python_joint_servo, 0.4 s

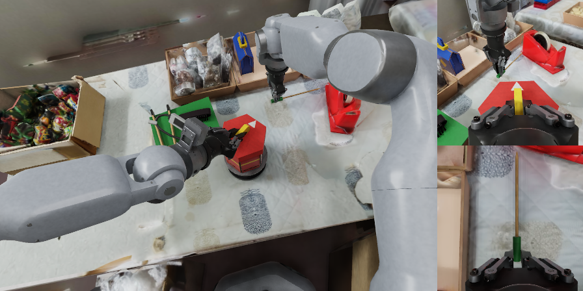R joints -137 -73 53 50 -116 8 53, 641 -288 49, 2 -2 -100, -100 5 -2, 12. L joints 127 62 -84 -114 -112 8 -19, 474 -126 208, 41 -66 -63, -85 -53 0, 12. Camera 137 -56 851, 45 0 -89, -27 -95 -14
right.servo_j([-2.394, -1.279, 0.924, 0.869, -2.030, 0.135, 0.933])
right.gripper.move(0.012)
left.servo_j([2.217, 1.079, -1.460, -1.997, -1.959, 0.138, -0.330])
left.gripper.move(0.012)

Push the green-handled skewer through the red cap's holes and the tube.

right.servo_j([-2.222, -1.074, 1.038, 1.180, -1.738, 0.499, 0.550])
right.gripper.move(0.000)
left.servo_j([2.217, 1.080, -1.459, -1.998, -1.962, 0.142, -0.332])
left.gripper.move(0.000)
